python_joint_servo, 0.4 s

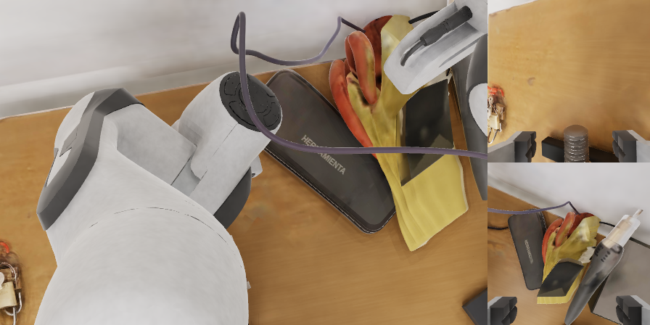R joints 0 -38 1 -159 0 119 46, 324 -227 307, -3 -1 -100, 0 -100 1, 78. L joints -8 16 -13 -143 52 139 -6, 413 119 83, 8 46 -88, -25 -85 -47, 61. Camera 246 96 913, 17 -11 -98, -57 -82 0
right.servo_j([-0.005, -0.657, 0.016, -2.774, 0.003, 2.085, 0.797])
right.gripper.move(0.078)
left.servo_j([-0.140, 0.273, -0.220, -2.489, 0.912, 2.431, -0.103])
left.gripper.move(0.061)

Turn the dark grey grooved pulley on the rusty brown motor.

left.servo_j([-0.316, 0.377, -0.192, -2.405, 1.102, 2.113, -0.386])
left.gripper.move(0.039)
